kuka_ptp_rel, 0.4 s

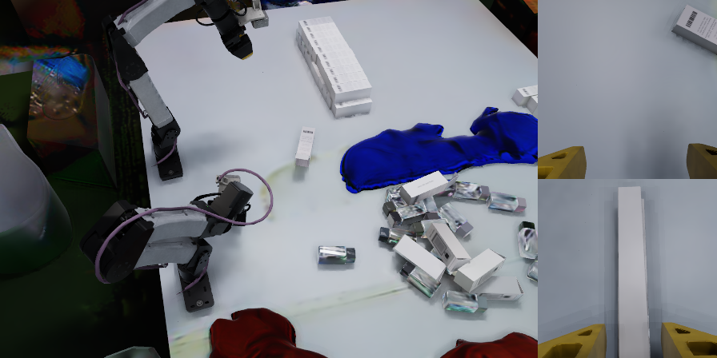R joints 29 49 6 -9 -28 -31, 141 -47 29, 26 67 -70, 93 -36 1, 28. L joints 13 79 99 -85 5 11, 276 258 313, 44 0 -90, 1 -100 0, 50. Camera 38 -748 1086, 18 58 -80, 96 -29 0

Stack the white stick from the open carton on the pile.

R: PTP_REL {A1 3.93, A2 -2.11, A3 12.70, A4 -19.86, A5 5.34, A6 1.22}
R: GRIP(49.7)
L: GRIP(50.3)
